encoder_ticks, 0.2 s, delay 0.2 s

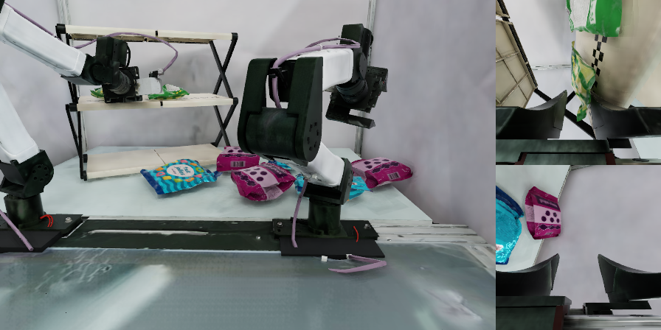R joints -30 27 35 -30 -4 -83, 205 -450 239, 84 -39 -37, 26 -30 92, 84. L joints -25 73 46 13 -34 78, 394 264 268, 96 19 -18, -17 -11 -98, 44. Camera -605 -178 324, 96 4 -28, 4 -100 0
1711,2361,2449,1704,1998,1108,84,1760,2878,2571,2200,1656,2936,44

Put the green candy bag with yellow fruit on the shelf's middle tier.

1711,2361,2449,1704,1998,1108,84,1645,2722,2481,2096,1552,2897,61
